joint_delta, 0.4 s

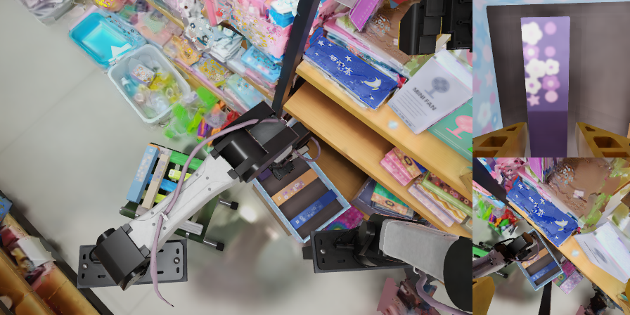R joints -13 77 97 -84 -5 -11, 273 -279 308, 45 -2 -89, -2 -100 1, 94. L joints -52 176 100 -4 1 5, 270 -120 -319, 9 -14 -99, -85 -53 0, 34. Camera -2 27 704, 28 -2 -96, -6 -100 0

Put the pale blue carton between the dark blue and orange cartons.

L502323374473494477511
